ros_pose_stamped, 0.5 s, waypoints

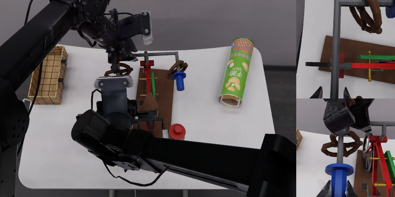R 318 70 197, 87 6 -48, 6 -100 -1, 17. L 434 36 199, 4 -54 -84, -100 -7 -1, 23. Camera 2 0 866, 42 0 -91, 0 -100 0
right_pose: {position: {x: 0.3184, y: 0.0697, z: 0.1969}, orientation: {x: -0.861, y: -0.025, z: -0.508, w: 0.019}}
right_gripper: {position: 0.0168}
left_pose: {position: {x: 0.4335, y: 0.0361, z: 0.1986}, orientation: {x: 0.700, y: -0.656, z: 0.208, w: 0.191}}
left_gripper: {position: 0.0233}

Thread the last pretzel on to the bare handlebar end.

right_pose: {position: {x: 0.3226, y: 0.0710, z: 0.1969}, orientation: {x: -0.861, y: -0.027, z: -0.508, w: 0.020}}
right_gripper: {position: 0.0000}
left_pose: {position: {x: 0.4338, y: 0.0359, z: 0.1986}, orientation: {x: 0.701, y: -0.655, z: 0.208, w: 0.191}}
left_gripper: {position: 0.0224}
